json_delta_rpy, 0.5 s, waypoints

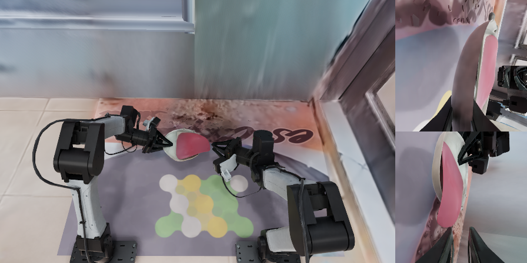R 325 -98 130, 50 80 -33, 32 19 93, 18. L 366 78 74, -3 -91 -40, 7 -40 91, 13. Camera -110 -25 861, 57 -1 -82, 0 -100 1

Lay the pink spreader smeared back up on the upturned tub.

{"right": {"position": {"x": 0.1, "y": -2.8, "z": -20.3}, "rotation": {"roll": -0.4, "pitch": -7.6, "yaw": 6.5}}, "left": {"position": {"x": 15.4, "y": 11.8, "z": 4.8}, "rotation": {"roll": -3.2, "pitch": -2.7, "yaw": -6.3}, "grip": 0.00}}
